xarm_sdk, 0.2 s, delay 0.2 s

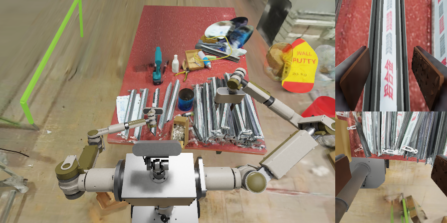R 433 -375 373, 1 0 -100, -2 -100 0, 84. L 656 69 36, 64 -3 -77, -5 -100 0, 43. Camera -173 -36 1279, 54 0 -84, -1 -100 -1
right.set_servo_cartesian([432.8, -374.9, 372.7, 179.9, -0.7, -0.9])
right.set_gripper_position(850)
left.set_servo_cartesian([656.4, 68.9, 36.0, -179.9, -39.8, -2.8])
left.set_gripper_position(437)

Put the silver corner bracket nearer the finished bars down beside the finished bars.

left.set_servo_cartesian([645.5, 45.0, 81.1, -180.7, -41.0, -16.9])
left.set_gripper_position(441)
